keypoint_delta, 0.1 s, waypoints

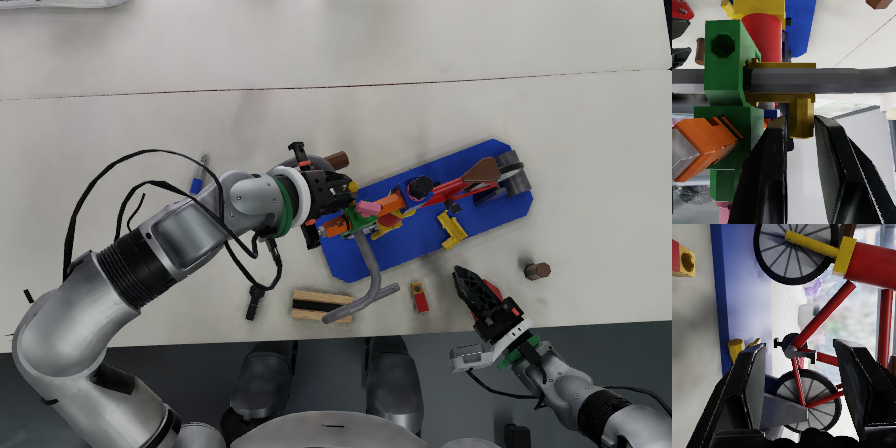R 161 780 43, -59 21 78, -13 -98 16, 37. L 6 644 137, 66 71 26, -36 -1 93, 12. Camera 862, -1 99 15, 100 1 0

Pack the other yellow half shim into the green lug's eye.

R486490505540560482517562506 L501500499503500490494500513
